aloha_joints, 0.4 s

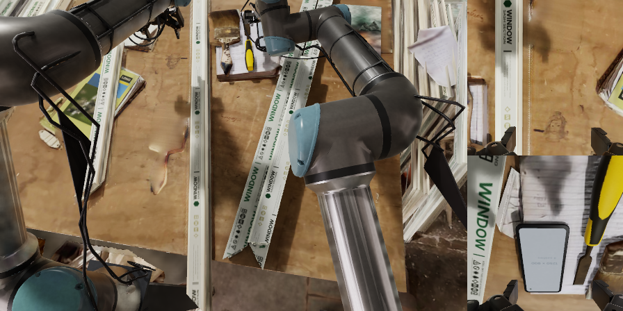R joints 109 -17 34 -140 -94 7, 917 93 109, 54 11 -83, -20 98 0, 87. L joints 84 -47 69 -112 -90 -18, 762 399 164, 0 0 -100, -20 98 0, 88. Camera 73 -2 866, 40 15 -91, 16 -98 -9
[1.462, -0.815, 1.205, -1.955, -1.571, -0.311, 1.00, 1.911, -0.290, 0.588, -2.449, -1.647, 0.119, 0.99]

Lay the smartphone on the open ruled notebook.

[1.462, -0.815, 1.205, -1.955, -1.571, -0.311, 1.00, 1.942, -0.401, 0.597, -2.286, -1.658, 0.148, 1.00]
